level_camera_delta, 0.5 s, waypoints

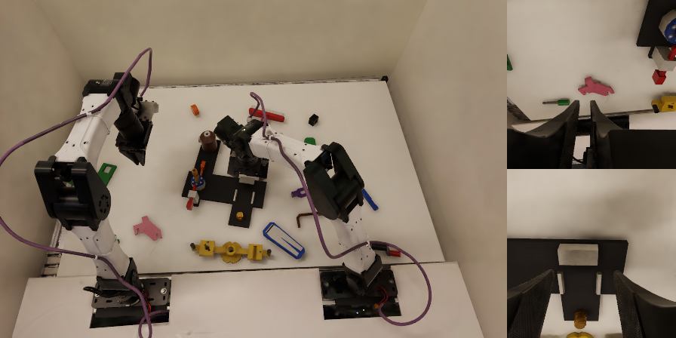R -22 881 496, 5 94 33, 99 0 -15, 63. L -327 779 490, 2 100 6, 99 -1 -14, 12. Camera 945, -1 86 51, 100 1 0

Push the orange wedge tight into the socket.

R497494497500501501501 L500500499500500500499
